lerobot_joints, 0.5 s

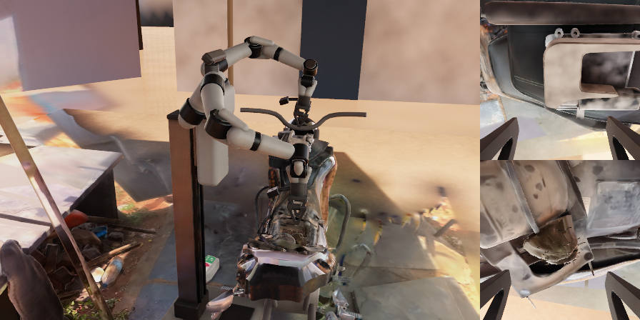R joints -53 55 -60 -91 -67 -63 -46, 450 -268 952, 3 -10 -99, -12 99 -11, 76. L joints -112 57 -108 -84 -19 -71 -53, 355 292 1157, -13 14 -98, -5 99 15, 71. Torso joints 720. Base. Camera 662 -1639 1674, -28 90 -34, 95 30 0
{"right_j1.pos": -52.6, "right_j2.pos": 55.4, "right_j3.pos": -59.7, "right_j4.pos": -90.8, "right_j5.pos": -66.8, "right_j6.pos": -63.1, "right_j7.pos": -45.5, "right_grip.pos": 85, "left_j1.pos": -111.7, "left_j2.pos": 56.5, "left_j3.pos": -108.0, "left_j4.pos": -84.1, "left_j5.pos": -18.6, "left_j6.pos": -71.5, "left_j7.pos": -52.9, "left_grip.pos": 78, "t1.pos": 720.0, "forward.pos": 0.0, "left.pos": 0.0, "turn_left.pos": 0.0}

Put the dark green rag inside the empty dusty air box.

{"right_j1.pos": -53.4, "right_j2.pos": 46.2, "right_j3.pos": -63.8, "right_j4.pos": -86.8, "right_j5.pos": -71.4, "right_j6.pos": -67.1, "right_j7.pos": -55.4, "right_grip.pos": 86, "left_j1.pos": -111.7, "left_j2.pos": 56.5, "left_j3.pos": -108.0, "left_j4.pos": -84.1, "left_j5.pos": -18.6, "left_j6.pos": -71.5, "left_j7.pos": -52.9, "left_grip.pos": 80, "t1.pos": 720.0, "forward.pos": 0.0, "left.pos": 0.0, "turn_left.pos": 0.0}
